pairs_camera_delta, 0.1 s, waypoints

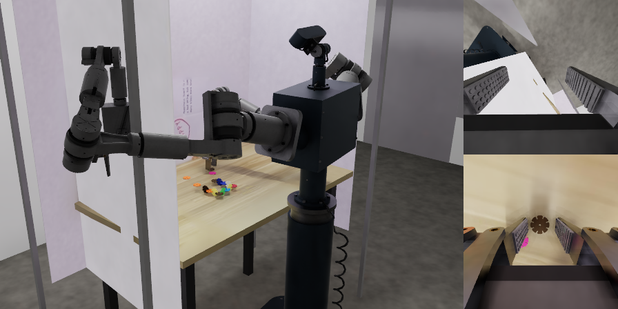R -92 47 2260, -7 92 38, 46 -31 84, 43. L -294 53 1399, 0 94 35, -97 7 -21, 81. Camera 840, 0 -94 -34

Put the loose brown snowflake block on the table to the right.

R: position x=-2 y=+6 z=+2 rotation rx=-0.1 ry=-0.3 rz=+0.3 grip=+1 | L: position x=+0 y=+0 z=+0
